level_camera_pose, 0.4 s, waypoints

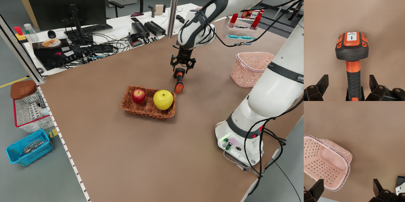R 932 301 1050, -17 95 -28, 76 31 58, 88. L 224 566 766, 0 100 0, 98 0 -18, 78. Camera 671, 6 75 66, 100 -8 0
R733575513483595472576531558088 L556641441500600500598500482078

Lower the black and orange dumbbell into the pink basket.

R733575513483595472576530558088 L558656441500600500599500486061
